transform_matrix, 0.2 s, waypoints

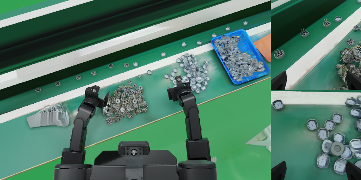R 475 -230 77, 71 17 -69, 29 -95 7, 79. L 450 175 107, 82 -34 -46, -42 -90 -9, 78. Camera 27 -2 1226, 35 0 -94, -2 -100 0
right matrix: 0.643 0.294 0.708 0.475 0.249 -0.953 0.170 -0.230 0.725 0.067 -0.686 0.077; gripper: 0.079
left matrix: 0.381 -0.421 0.823 0.450 -0.263 -0.903 -0.340 0.175 0.886 -0.087 -0.455 0.107; gripper: 0.078

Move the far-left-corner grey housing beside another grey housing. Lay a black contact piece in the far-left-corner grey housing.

right matrix: 0.683 0.399 0.612 0.495 0.364 -0.912 0.188 -0.233 0.633 0.095 -0.768 0.080; gripper: 0.070
left matrix: 0.368 -0.562 0.741 0.455 -0.376 -0.819 -0.434 0.160 0.850 -0.119 -0.513 0.108; gripper: 0.070
